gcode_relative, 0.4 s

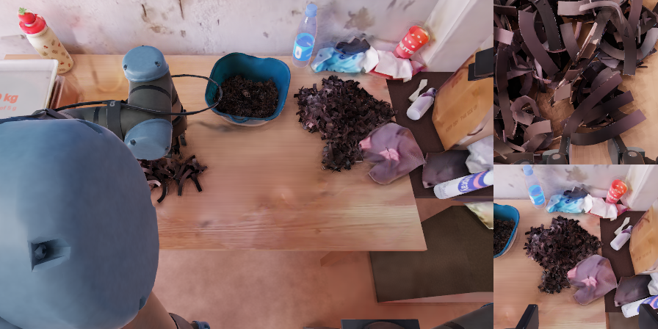R 373 -324 433, 51 1 -86, 1 -100 0, 88. L 484 187 19, 0 0 -100, 99 -17 0, 35. Camera 86 13 753, 43 0 -90, 0 -100 0

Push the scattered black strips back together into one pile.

T2 G91 G1 X3.8 Y26.3 Z30.6 A-0.1 B0.1 C-1.2 S35.8
